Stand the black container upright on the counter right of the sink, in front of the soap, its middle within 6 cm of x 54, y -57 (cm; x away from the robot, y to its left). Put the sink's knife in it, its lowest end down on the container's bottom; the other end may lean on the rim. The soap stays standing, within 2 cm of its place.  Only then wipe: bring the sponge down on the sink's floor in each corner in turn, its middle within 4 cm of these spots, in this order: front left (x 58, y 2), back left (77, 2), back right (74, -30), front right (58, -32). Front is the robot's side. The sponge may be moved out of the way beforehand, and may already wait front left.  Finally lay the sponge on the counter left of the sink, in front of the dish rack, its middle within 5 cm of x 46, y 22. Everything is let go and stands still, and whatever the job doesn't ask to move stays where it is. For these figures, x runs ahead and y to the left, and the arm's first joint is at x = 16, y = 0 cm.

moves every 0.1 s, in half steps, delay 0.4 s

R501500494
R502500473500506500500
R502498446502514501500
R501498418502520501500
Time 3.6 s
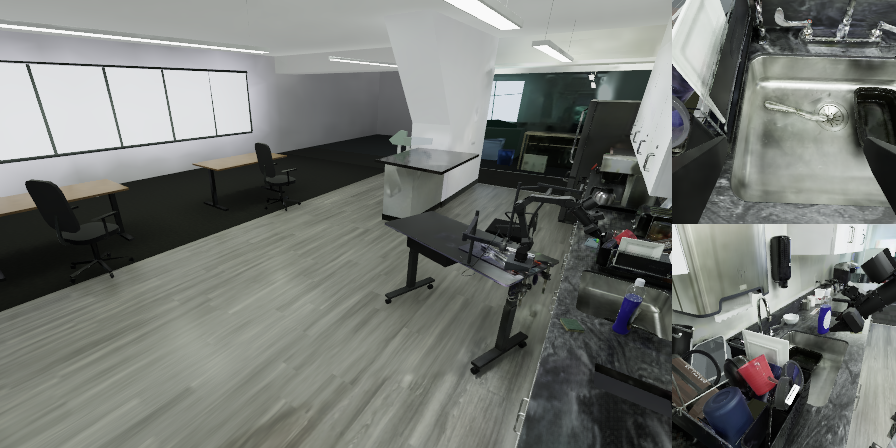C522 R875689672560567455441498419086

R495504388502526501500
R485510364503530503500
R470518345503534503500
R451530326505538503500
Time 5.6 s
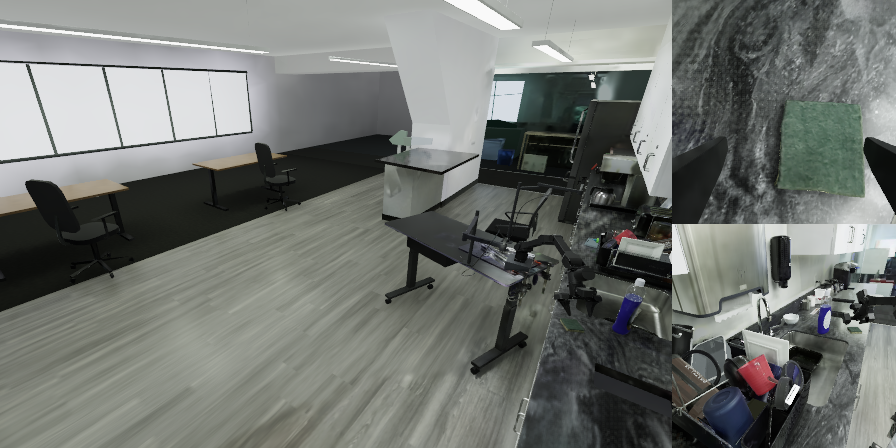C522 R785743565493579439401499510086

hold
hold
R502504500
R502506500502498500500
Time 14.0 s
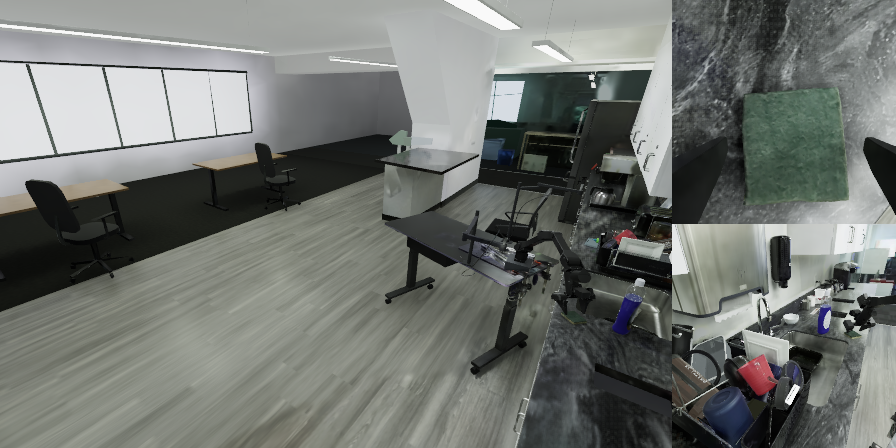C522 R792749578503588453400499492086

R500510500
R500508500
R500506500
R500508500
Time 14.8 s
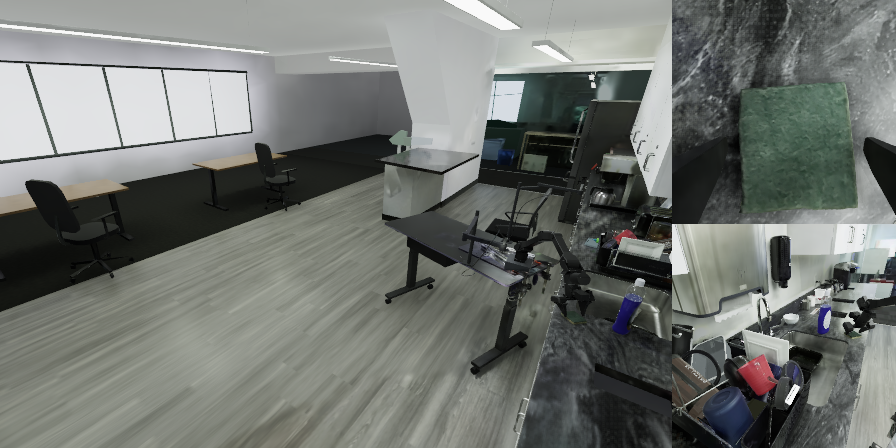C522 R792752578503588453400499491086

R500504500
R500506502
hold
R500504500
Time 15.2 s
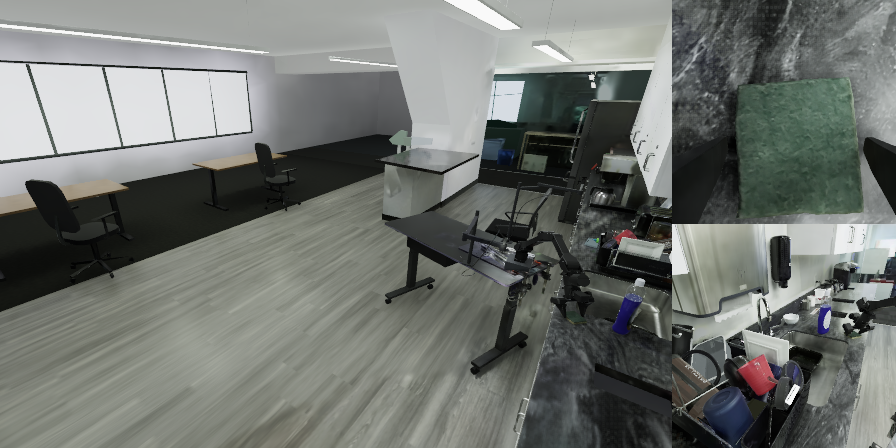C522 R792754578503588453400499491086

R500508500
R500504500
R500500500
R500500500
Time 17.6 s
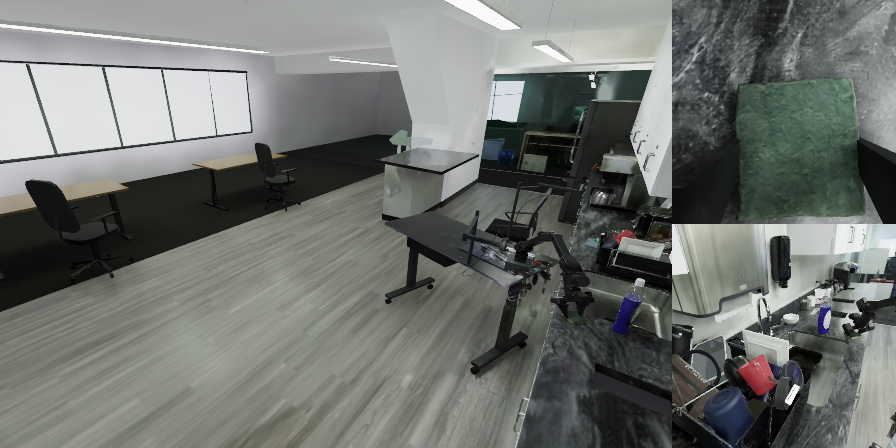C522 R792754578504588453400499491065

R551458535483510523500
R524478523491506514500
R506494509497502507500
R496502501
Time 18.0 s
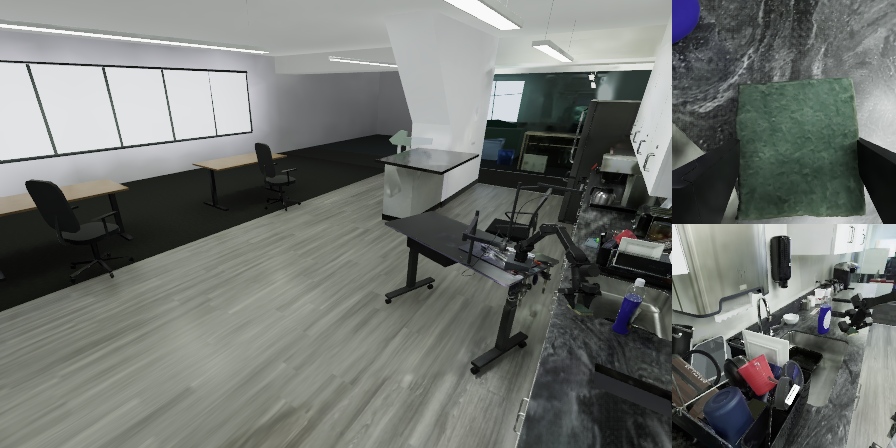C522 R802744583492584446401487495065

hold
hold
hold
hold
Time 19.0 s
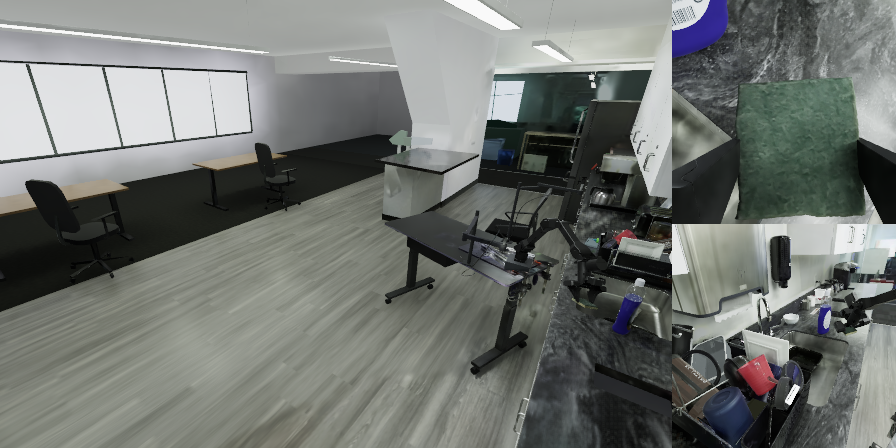C522 R809741587484580442402479498065

R708614663524444497500
R688608688524442497500
R653600699522446499500
R615588695521450501500
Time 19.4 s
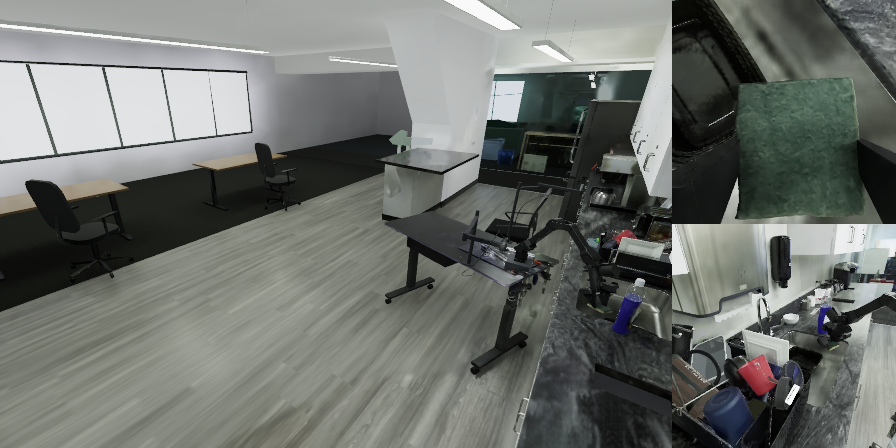C522 R844758602503585448406484469065

R579570673517458502500
R545550633513468503500
R523530581509482502500
R507512531504494501500
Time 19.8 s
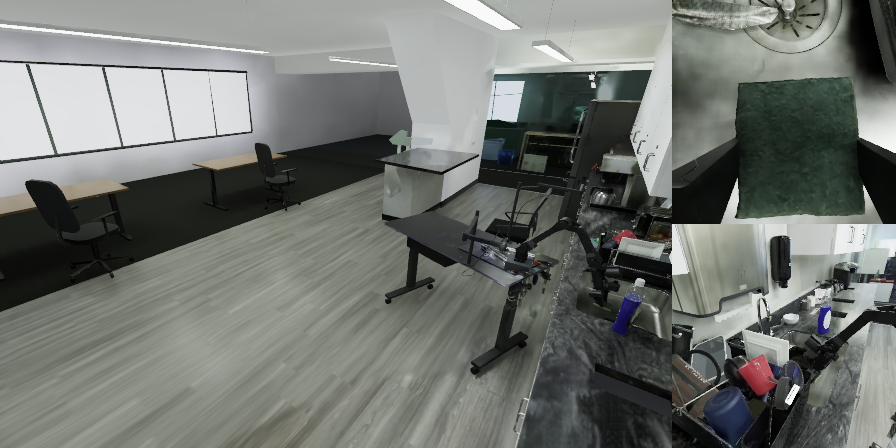C522 R879778639521592467425494434065

R501502506
hold
hold
hold
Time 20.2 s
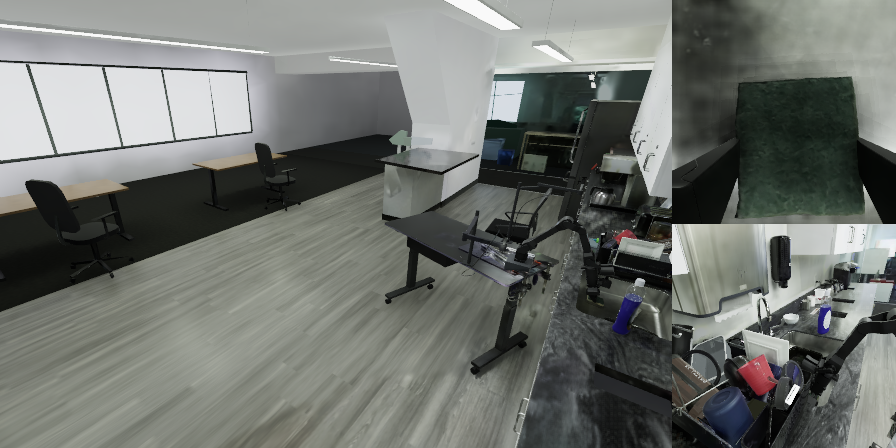C522 R888787662525595479439499420065

R500504500
R502506500498498499500
R500508500
R500508500
R500508500
R500508500
R500508500
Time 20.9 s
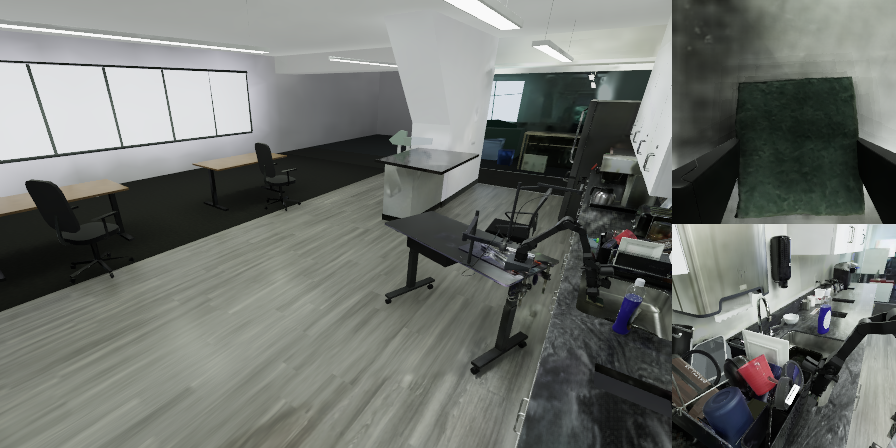C522 R888788662526594479439499420065

R500508500
R500510500
R500506500
hold
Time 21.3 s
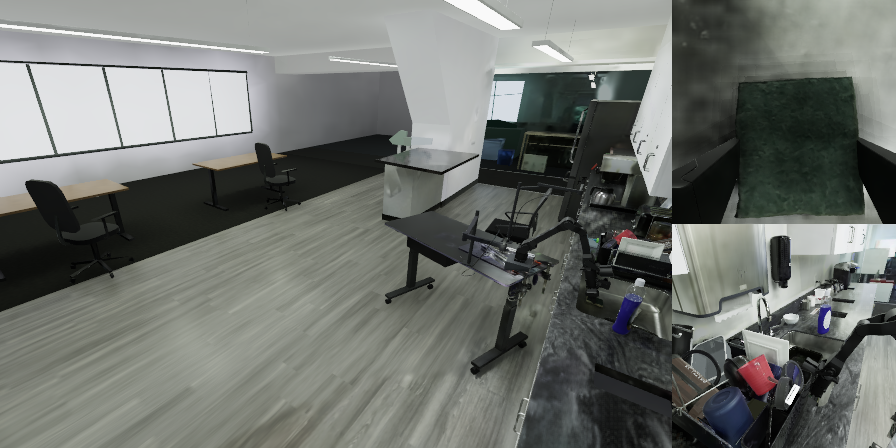C522 R888789662526594479440499420065

R500500500
hold
hold
hold
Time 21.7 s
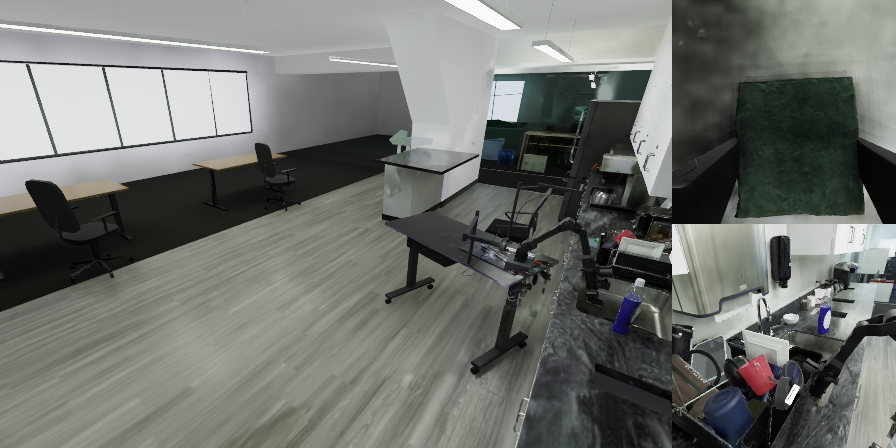C522 R888790662526594479440499420065

R500500500500500500522
R500500500500500500522
R498500500500500500514
hold
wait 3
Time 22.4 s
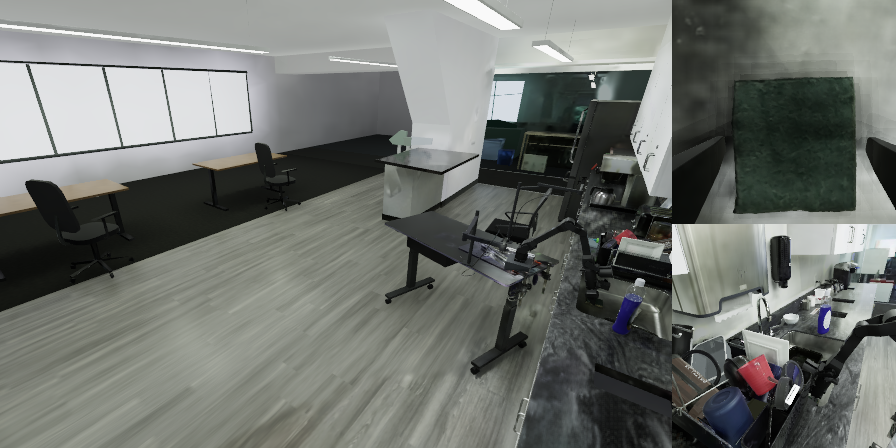C522 R888791662526594479440499420088

hold
R494484493
R491466486500504500500
R490470484504518501500
R493482489507528503500
R494488491507534504500
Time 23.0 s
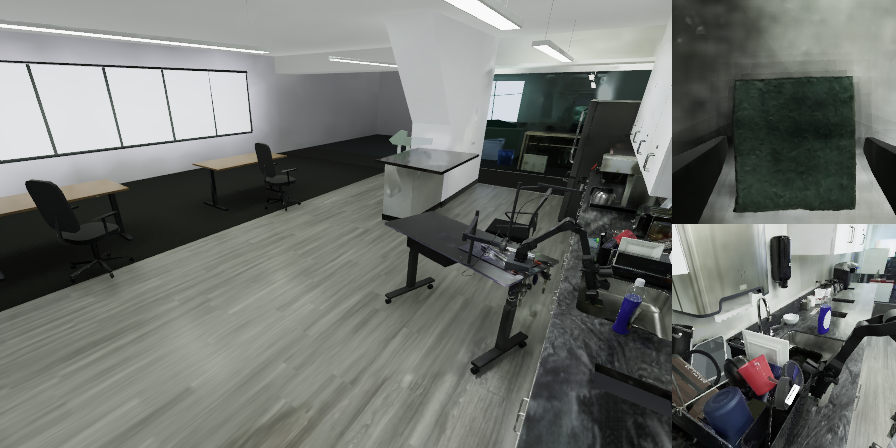C522 R888790662526594479440499420086

R494488491507534504500
R494488491507532503460
R494490493507530503460
R497494497504518501473
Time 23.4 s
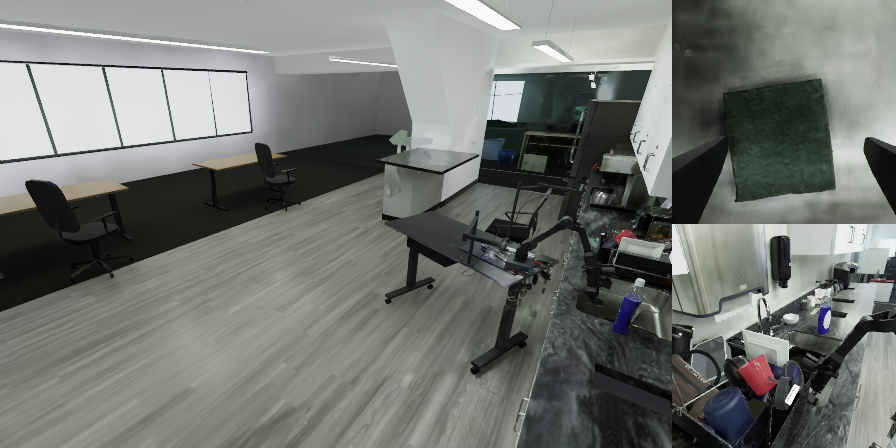C522 R886785659522595479430500429086

R500498498500506500494
R500500498500500500510
hold
hold
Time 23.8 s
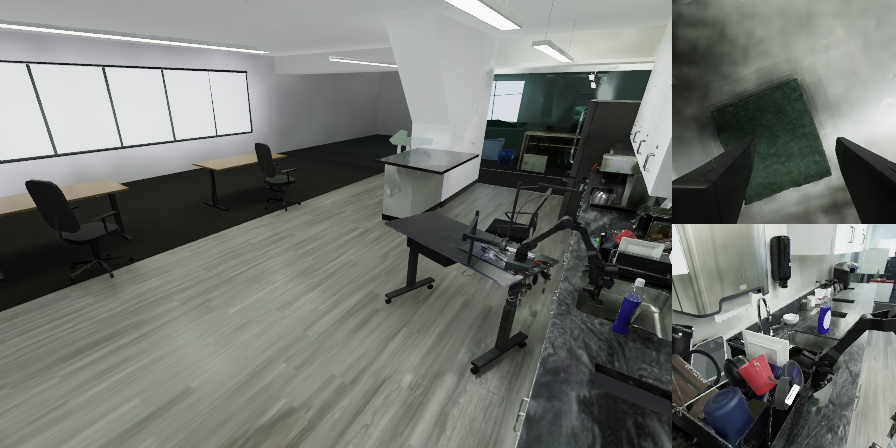C522 R885783658515597479416501445042

hold
hold
R500500492502504500500
R496496466505520495500
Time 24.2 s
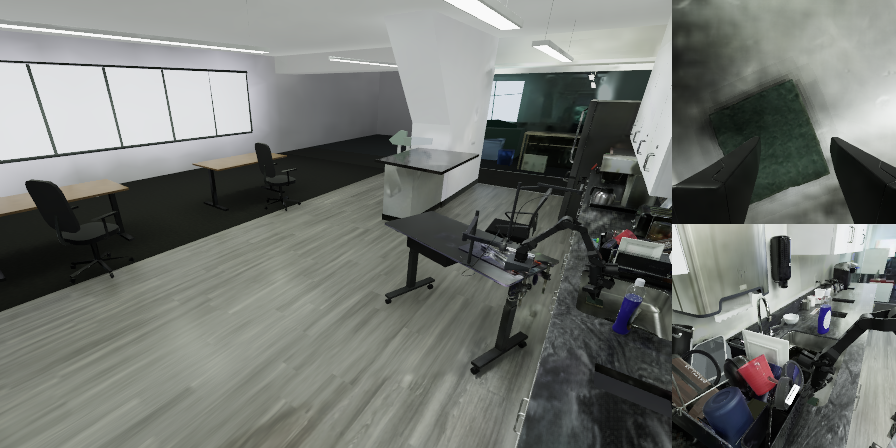C522 R885783658514597479416501446044

R488488433510540489500
R477482401515560484500
R463476377518572479500
R446472365519580477500
R429470364521582477500
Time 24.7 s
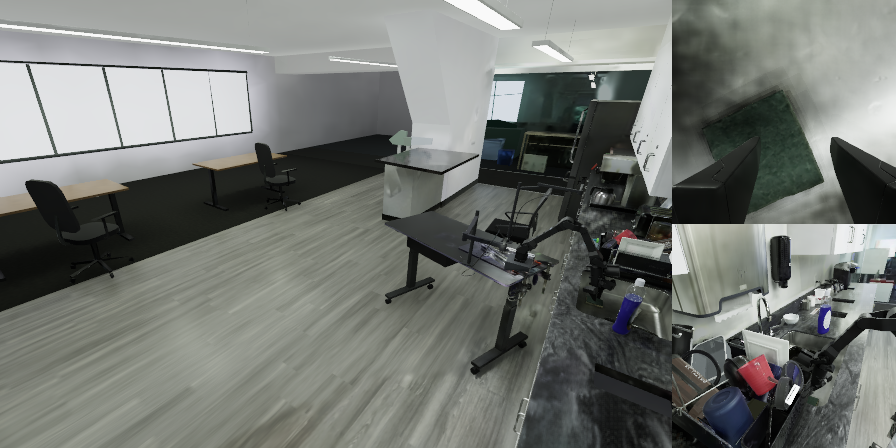C522 R884782653514597479411503454044

R418466369519582477500
R411466381517578477500
R416472404516566480500
R431478432513550485500
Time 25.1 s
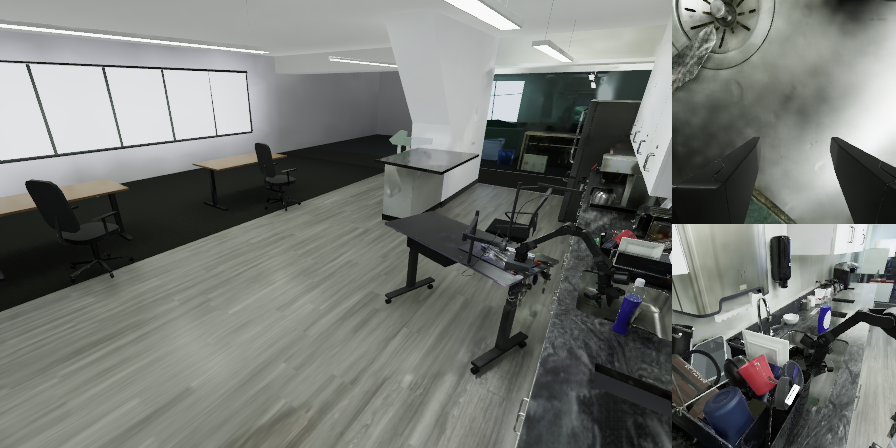C522 R875778629518597483402519504044

R456486459508530490500
R484492483501512496500
R499498496
hold
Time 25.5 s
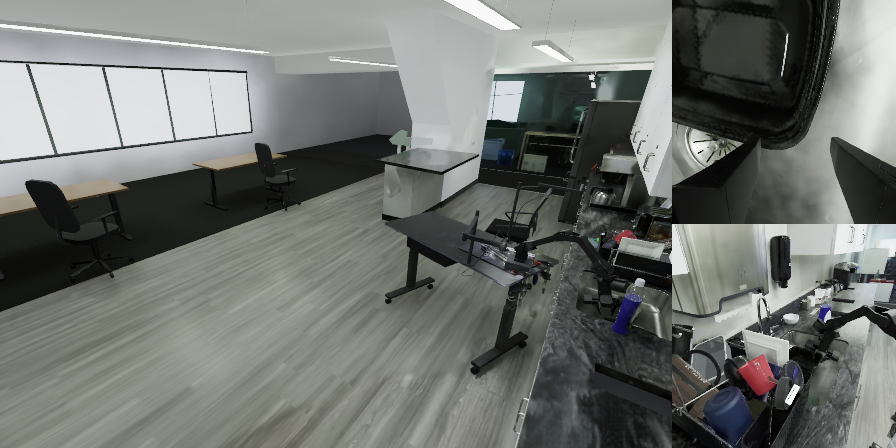C522 R858773607523596483421528554044

hold
hold
hold
R507526494
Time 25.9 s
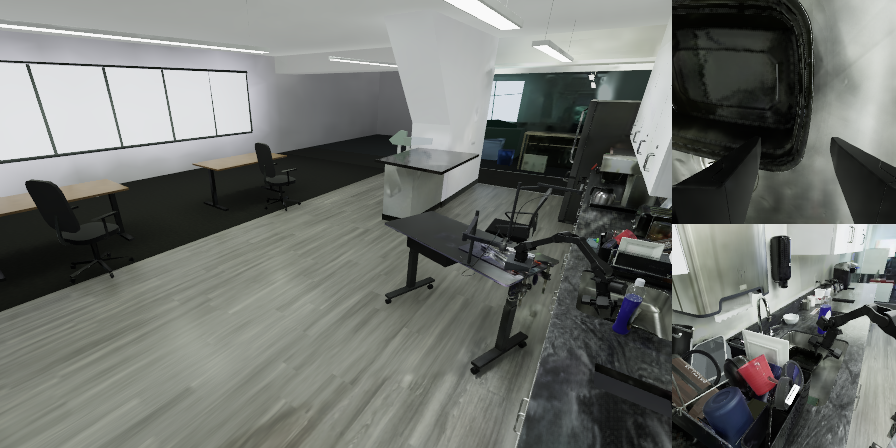C522 R855772604524596483427529561044

R518580490500500498500
R522596491501498496500
R514558499
R503512497
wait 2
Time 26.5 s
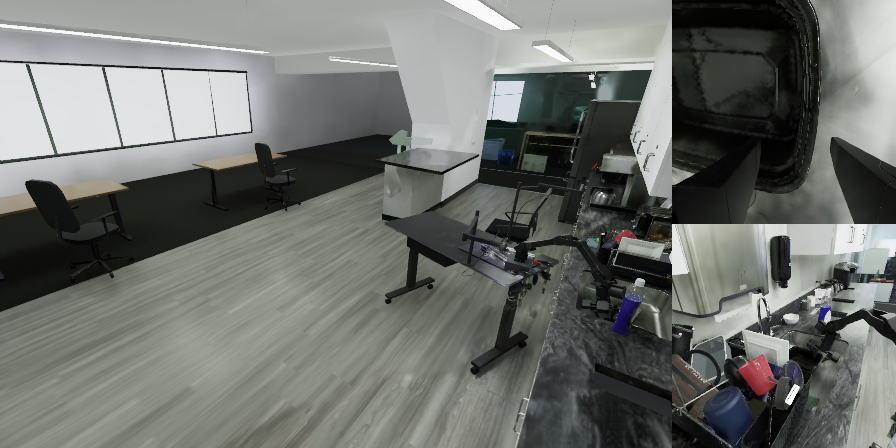C522 R857781603525595483427530561044

hold
hold
R500500502500500502460
R500500500498500500460
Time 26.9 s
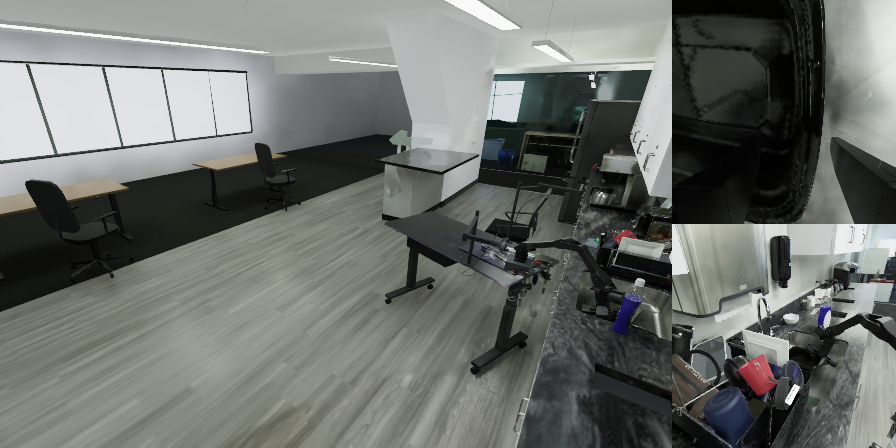C522 R858786603526595484427531561044

R498500500500500500471
R502500500500500500491
R500498500500500500492
R500500502500500500492
hold
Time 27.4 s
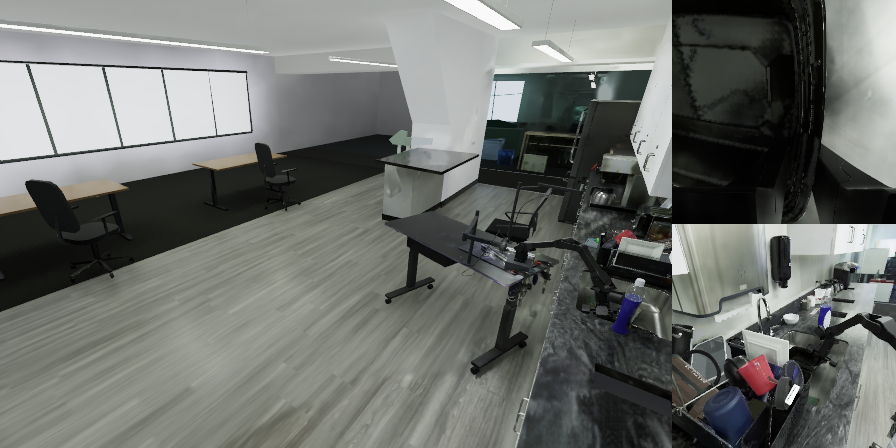C522 R858786603526595483427531561010

R500474500
R498450500
R489416505500498502492
R479398509501498504492
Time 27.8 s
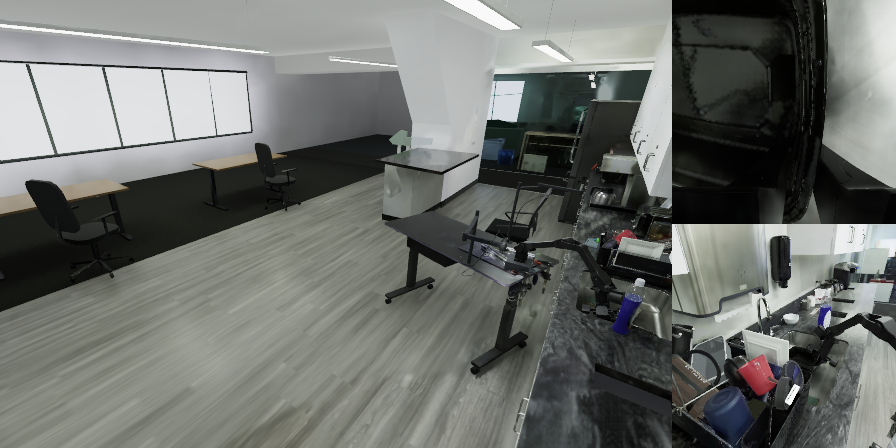C522 R858786603526595483427531561009

R461398519501498506492
R449406526501496506492
R434420536503496503492
R425428540503498503492
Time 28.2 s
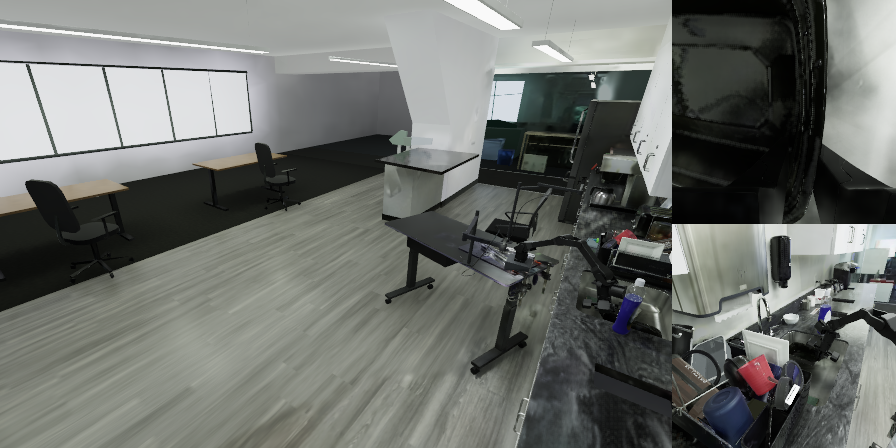C522 R857774604525595484426530561009

R422436543503498503492
R420436545503498503492
R419440548503496505492
R419438548503496505492
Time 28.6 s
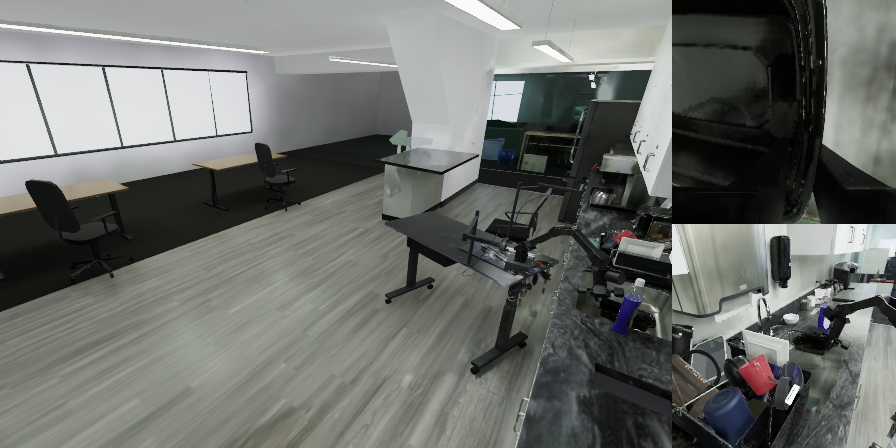C522 R846756609522596486424526560009

R417440548503498505492
R417440548501498504492
R426446544501498504492
R433452540503496503492
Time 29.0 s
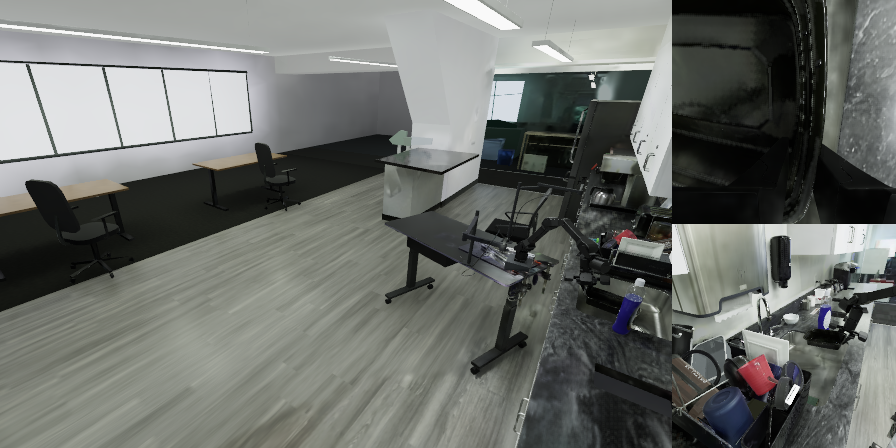C522 R829743617520597489422523559009

R464472523
R487490507
hold
hold
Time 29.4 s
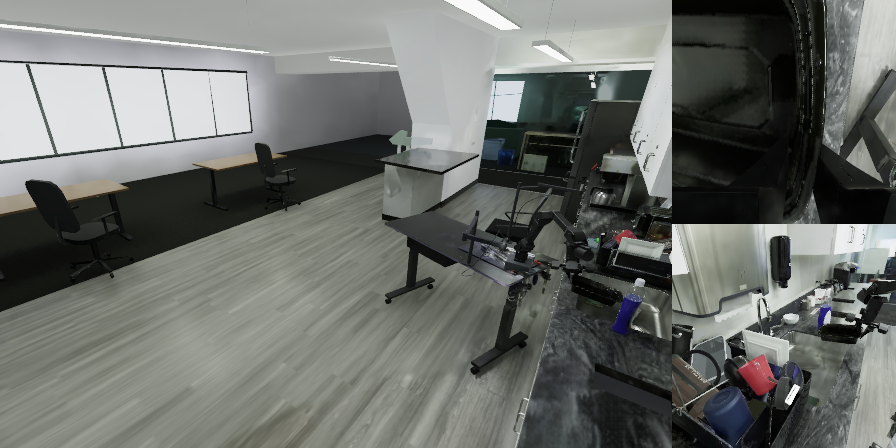C522 R814731626517598490421520558009

hold
R471502474496516499492
R393510420490552500492
R324516389485580499492
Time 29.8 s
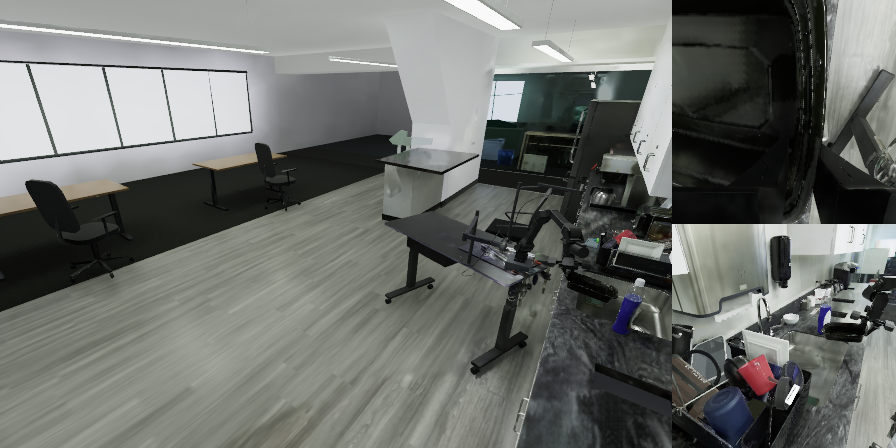C522 R810729628517598491420519557009

R338516412487570499492
R420508463494534499492
R486502493
hold
hold
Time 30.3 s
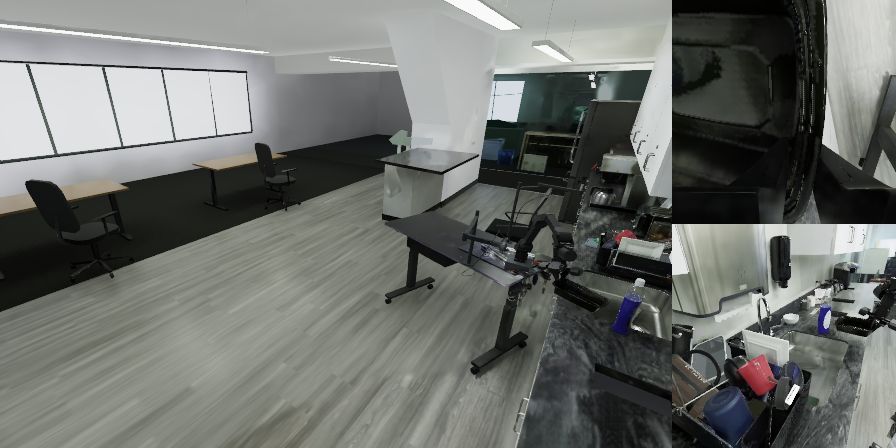C522 R788731614511597479446524581009

hold
hold
R502506483498504499492
R507520441495514495492
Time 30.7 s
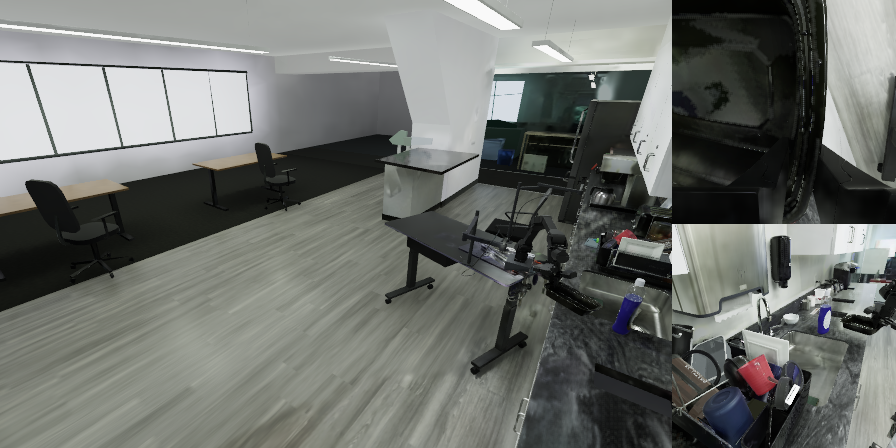C522 R782732611509597477453525585009

R515544398491526490492
R526558381491534486492
R528560393491532486492
R523546429494520491492
R509520469497508497492
R501504494
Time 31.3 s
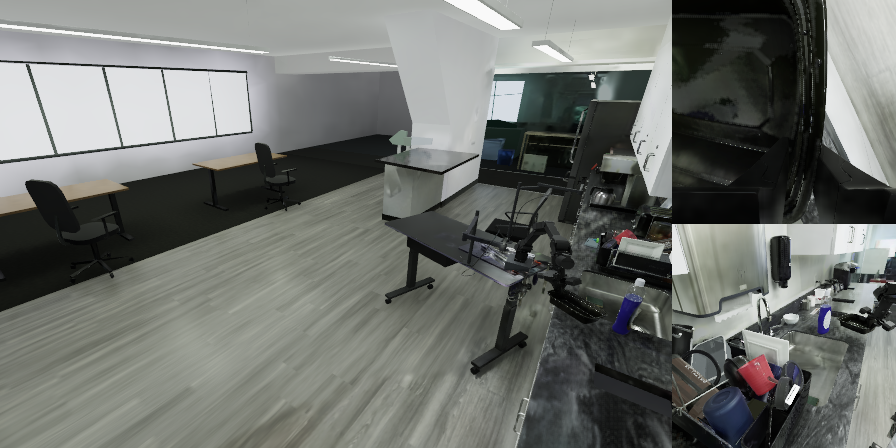C522 R784738598510595471465530589009

hold
hold
hold
hold
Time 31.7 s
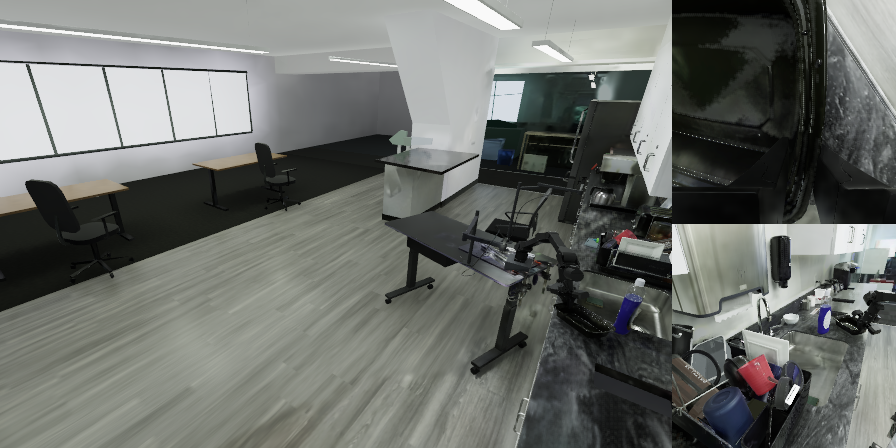C522 R787746586511594467477535591009

R500504498
R500506498
R500510500
R500510500
R500508500
R500508500
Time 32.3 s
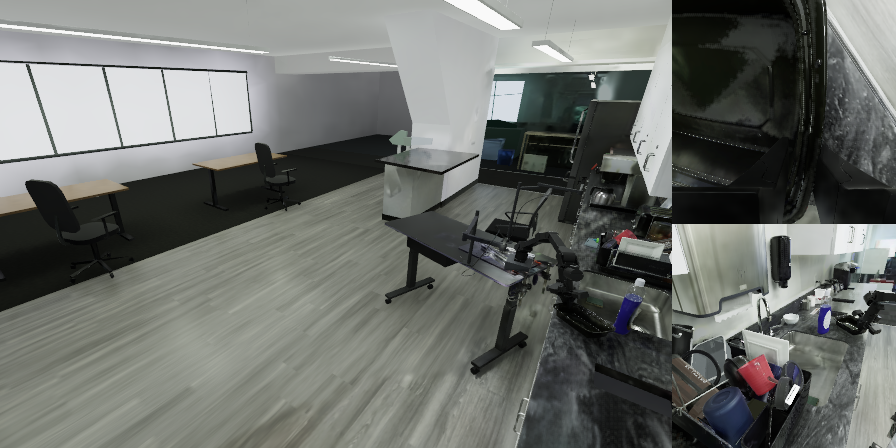C522 R787746586511594466478535591009

R500512502
R500510500
R500508500
R500508500
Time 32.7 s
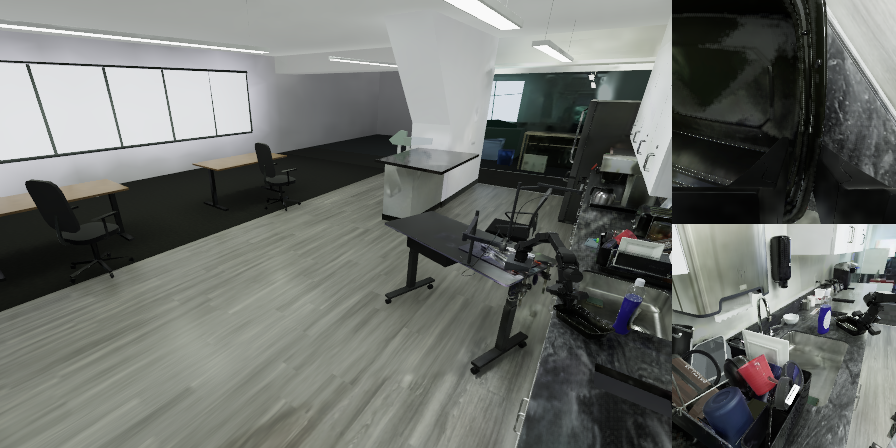C522 R787748586511594466478535591009

R500510500
R500500500
R500500500
hold
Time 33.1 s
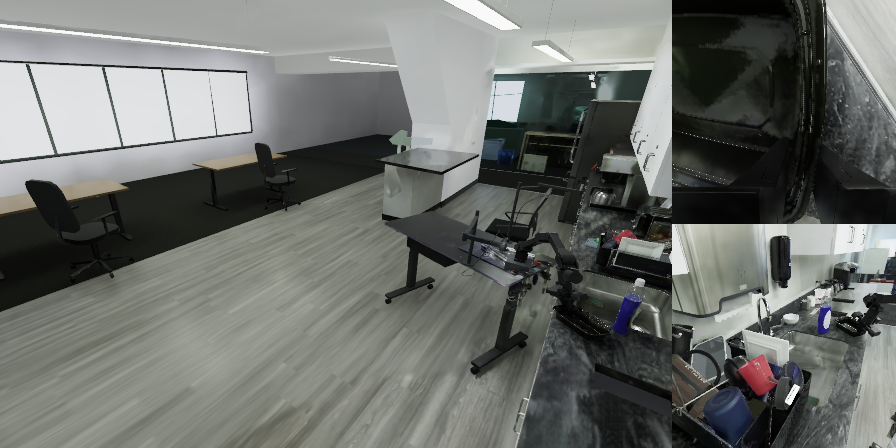C522 R787749586511593466478536591009

hold
hold
R500504500500500500528
R500502500498500500528
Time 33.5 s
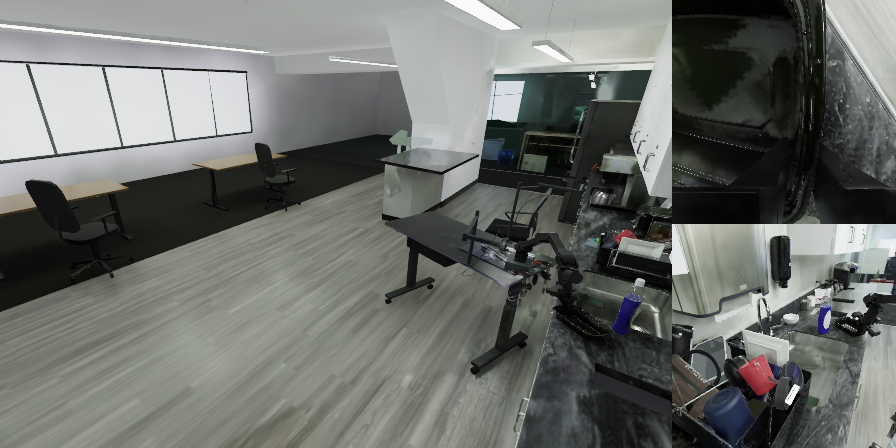C522 R787749585511593466478535591009

R500502500500500500525
hold
hold
hold
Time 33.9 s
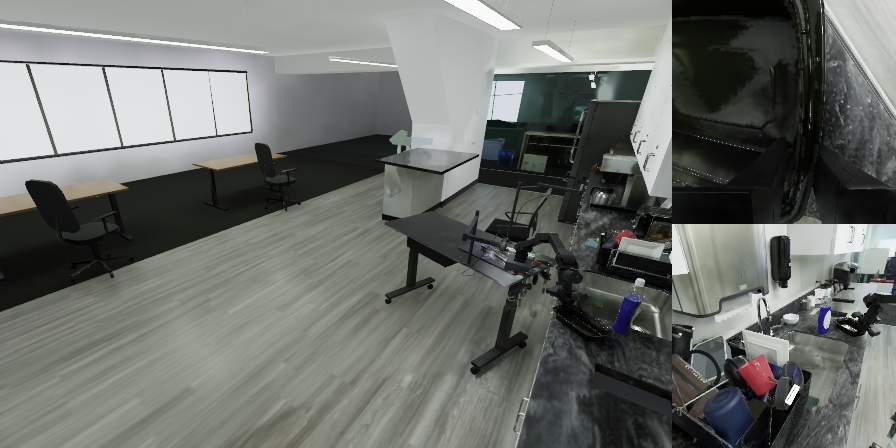C522 R787749585511593466478536591022

hold
hold
R504482509
R510464518498498500500
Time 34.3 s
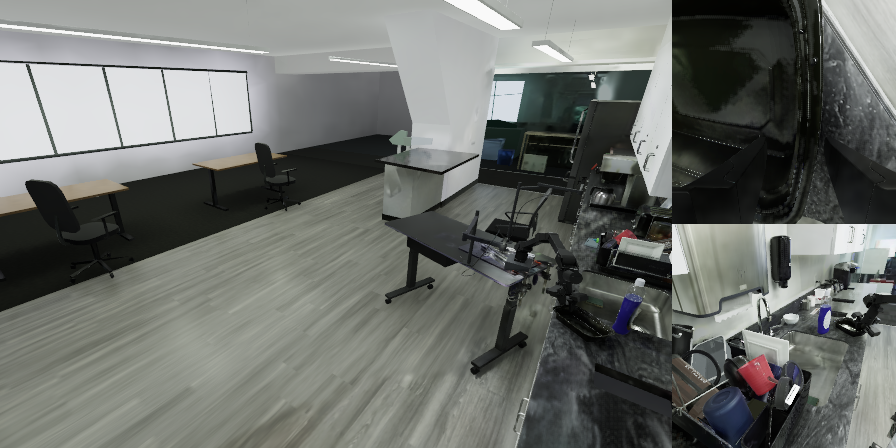C522 R787749585511594466478535591036

R516462523497484503500
R520470522497472505500
R522476524497464507500
R524474523495466505500
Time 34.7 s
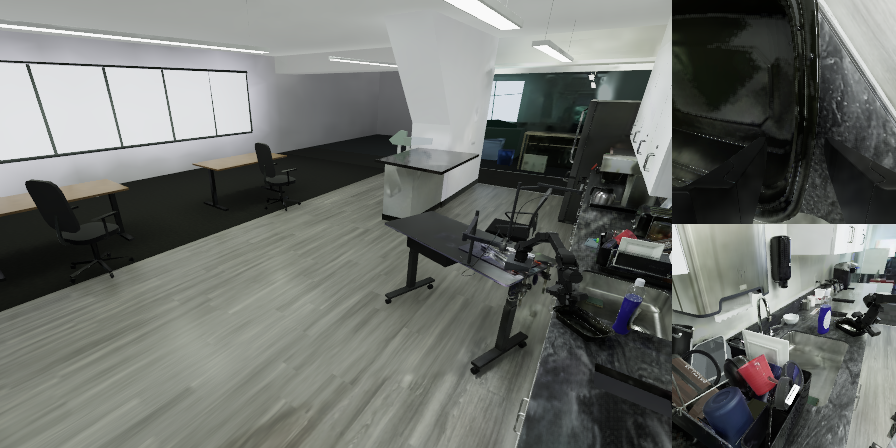C522 R788747587511593466477536591036

R523476521495470505519
R523480519497472505519
R511490512499484502509
R505496505
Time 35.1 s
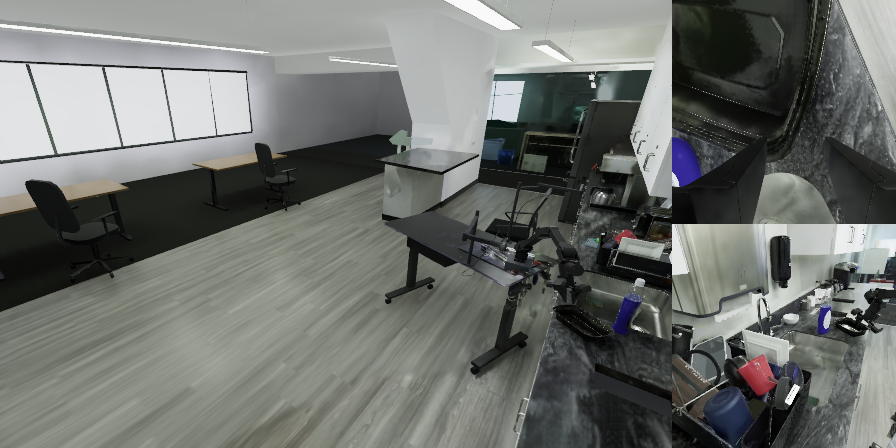C522 R792741591515593466460537584036

hold
hold
hold
R504502499500496500500
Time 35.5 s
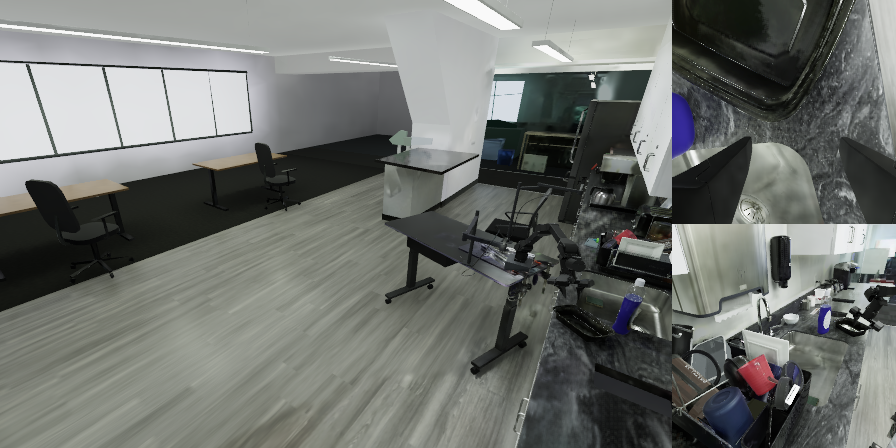C522 R795737594518593467446538576054

R519508494499490502500
R540512489497478505500
R566522485493464506500
R584528482491454506500
R603536482490446509500
R622540486488438509500
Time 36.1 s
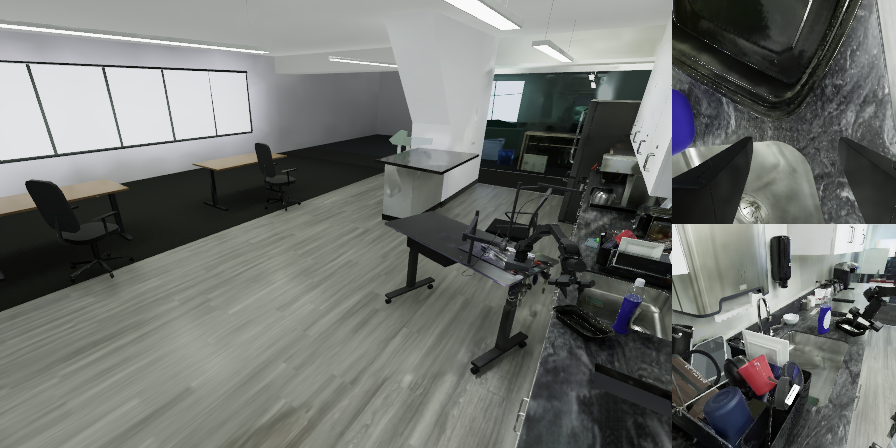C522 R798738593519593467443538573054

R636544491484430510500
R649546498482424510500
R656552509482420510500
R665554519479418509500
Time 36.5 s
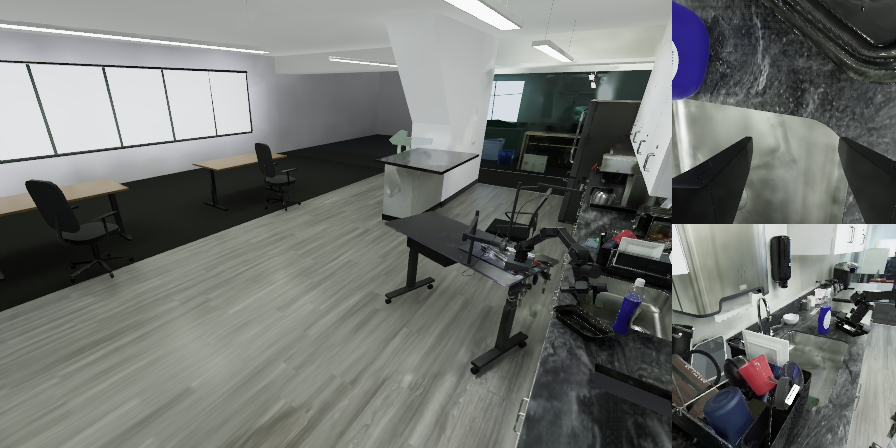C522 R816744590525592469421538548054

R668556533477416507500
R669556545475416506500
R665556556475416506500
R659556568474418504500
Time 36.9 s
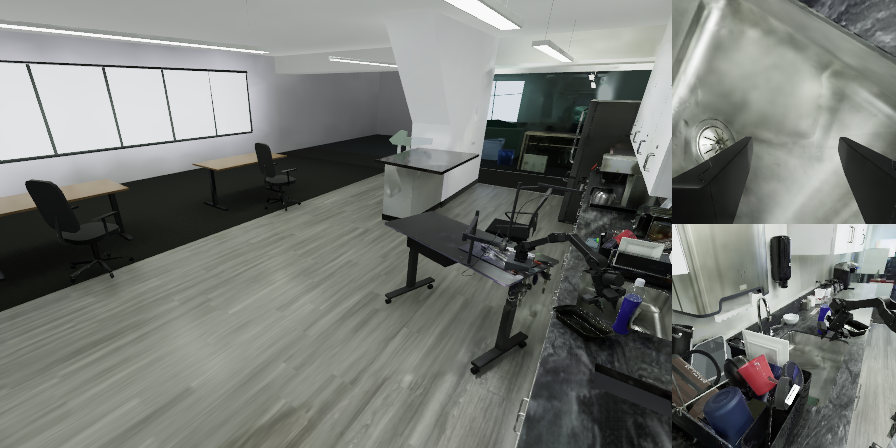C522 R846754590535590474406535496054

R651556576474420502500
R640554582473424500500
R625550586475430500500
R610546585477436499500
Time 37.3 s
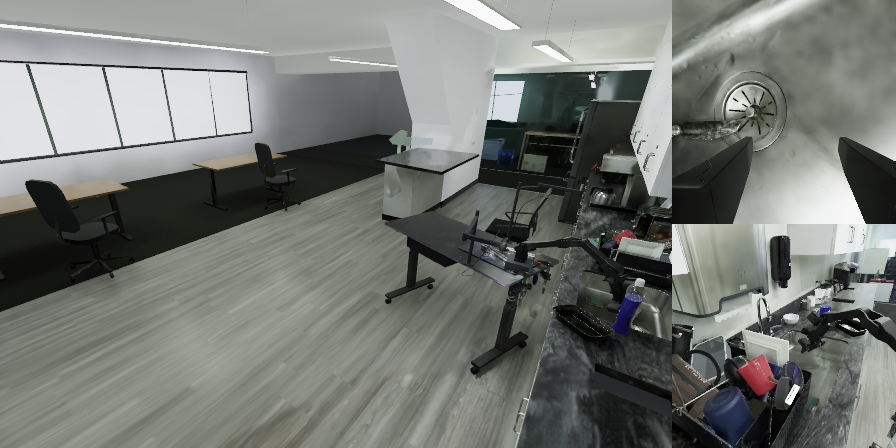C522 R879766600544588483425526439054

R594542579481442498500
R578536570483452498500
R561528560485462497500
R541522546489472496500
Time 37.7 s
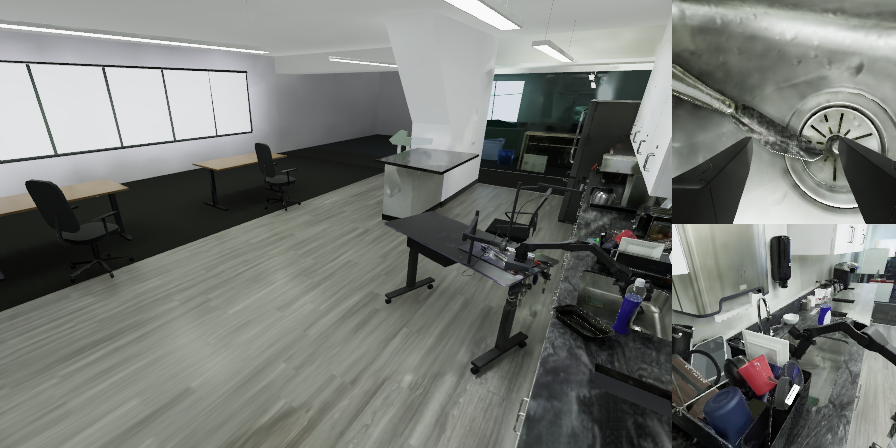C522 R906776616551586494466513407054

R522514526493482497500
R509506510498494500500
hold
hold
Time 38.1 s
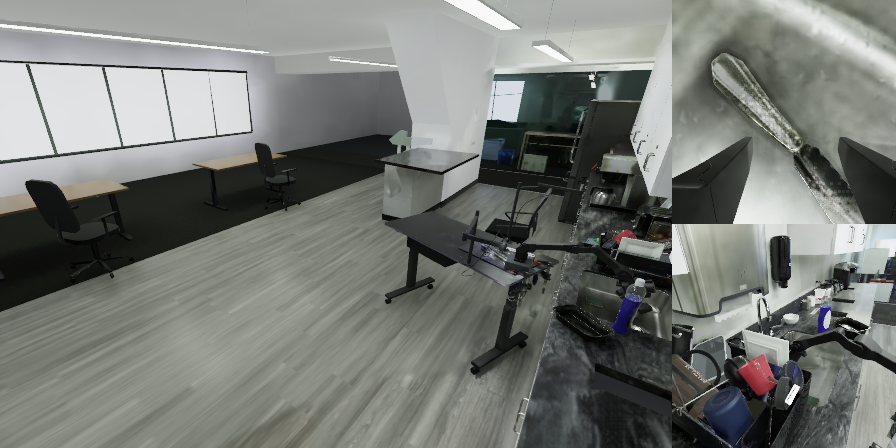C522 R921783630553585501498502400054

hold
hold
R502502500
R504506499501500498500
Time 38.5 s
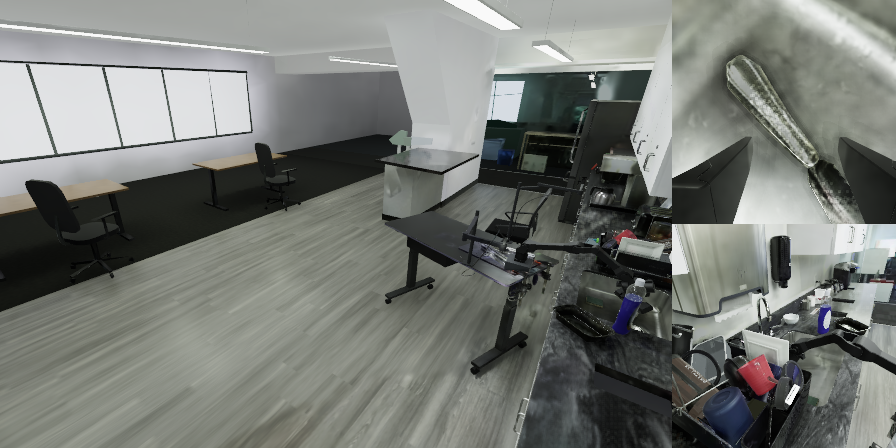C522 R923784632553585502503501400054

R504508499
R504510499
R504504499
R502506500
R504506501500502498500
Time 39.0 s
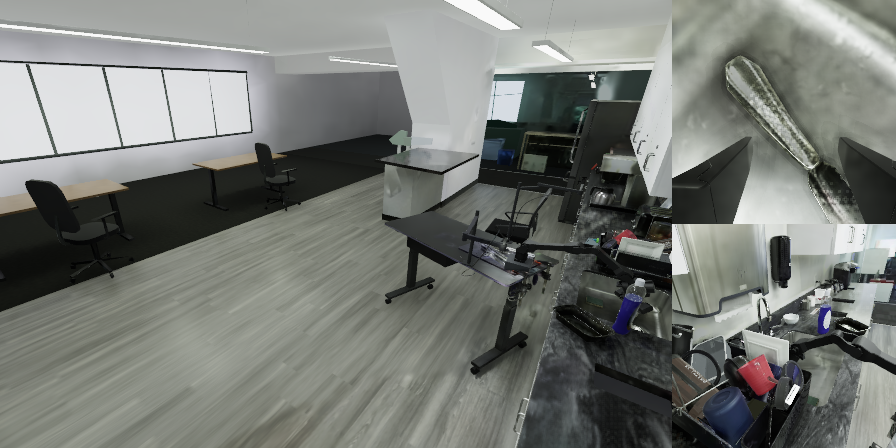C522 R923785632554584502503501400054

R504508501
R504510501
R504504499
R500508500
